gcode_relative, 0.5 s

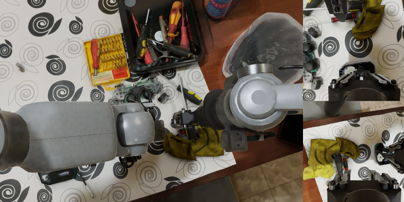R 325 -95 107, 12 32 -94, 20 92 34, 42. L 321 32 22, 0 0 -100, -98 19 0, 9. Camera 231 11 999, 19 -6 -98, -33 -95 0

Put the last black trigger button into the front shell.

T1 G91 G1 X0.0 Y0.0 Z0.0 A0.0 B0.0 C0.0 S42.9
T2 G91 G1 X-0.5 Y-0.3 Z-0.1 A-0.1 B0.1 C0.0 S24.5
